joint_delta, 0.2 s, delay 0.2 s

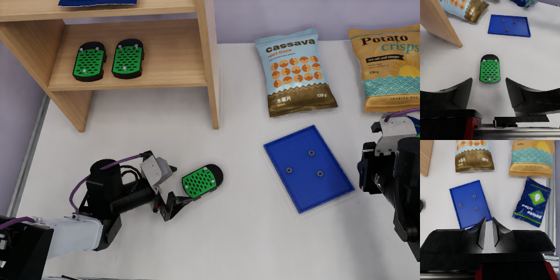R joints 6 56 34 -15 0 0, 293 -276 141, 80 8 -59, 10 -100 0, 17. L joints -13 87 15 45 44 19, 278 132 59, 48 -81 -32, -86 -51 1, 83. Camera -14 -12 852, 46 9 -88, 4 -100 -8

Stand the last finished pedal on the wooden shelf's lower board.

R500500500500500500499 L455579516574463474500
